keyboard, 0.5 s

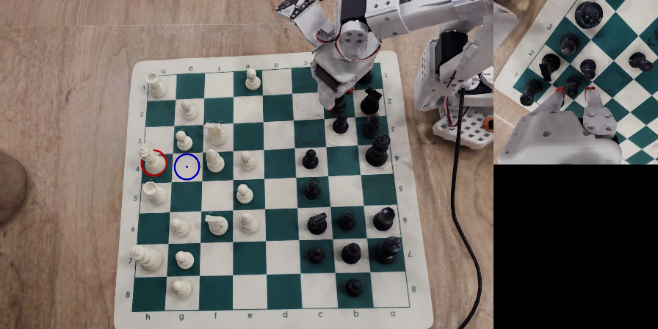R 59 525 283, 0 100 2, -76 1 -65, 23. Camera 558, -9 93 35, 100 10 0

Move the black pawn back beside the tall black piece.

> d1
